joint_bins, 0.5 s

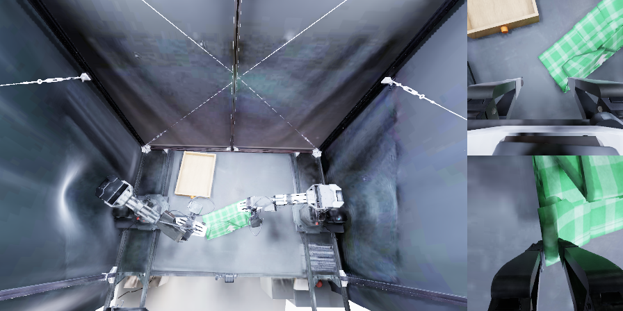R joints -1 7 22 -8 59 -98, 38 -104 87, 13 3 -99, -19 98 0, 12. L joints -29 -8 20 23 82 -105, -76 170 201, 36 -13 -92, -33 -95 1, 62. Camera -213 11 1245, 44 -2 -90, 2 -100 3

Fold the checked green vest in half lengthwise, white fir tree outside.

135 107 113 101 155 152 0 116 134 132 148 131 110 236
